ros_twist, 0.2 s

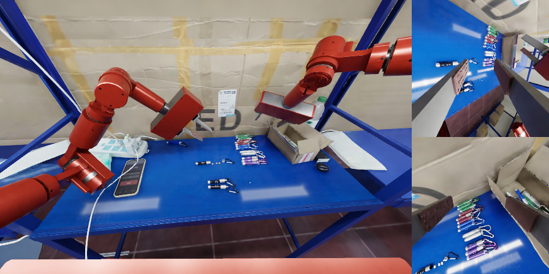R 620 -268 148, 64 -8 -76, -31 -93 -17, 88. L 523 4 153, 25 -66 -71, 11 -71 70, 42. Base. Head 0 38. Camera 107 2 462, 79 -1 -62, 0 -100 0

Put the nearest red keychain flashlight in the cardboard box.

right_twist: {linear: {x: -0.039, y: 0.182, z: -0.081}, angular: {x: -0.41, y: -0.23, z: 0.98}}
right_gripper: {position: 0.088}
left_twist: {linear: {x: 0.000, y: 0.000, z: 0.000}, angular: {x: 0.00, y: 0.00, z: 0.00}}
left_gripper: {position: 0.042}
cmd_vel: {linear: {x: 0.000, y: 0.000}, angular: {z: 0.00}}
head: {pan: 0.00, tilt: 0.00}
